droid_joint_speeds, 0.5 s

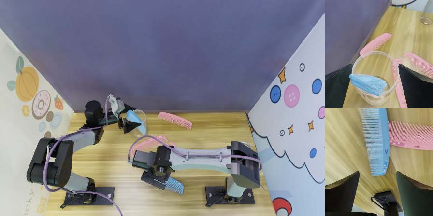R joints 78 98 72 -57 2 11, 62 -16 85, 7 11 -99, 92 -39 2, 68. L joints -9 86 33 42 61 9, 322 112 163, 33 -94 -9, -94 -33 1, 85. Camera -143 2 951, 55 -1 -84, -1 -100 1

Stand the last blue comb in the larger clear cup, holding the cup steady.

[-0.06, 0.59, 0.80, -0.39, -0.03, -0.06, 0.22, 0.00, 0.00, 0.00, 0.00, 0.00, 0.00, 0.16]
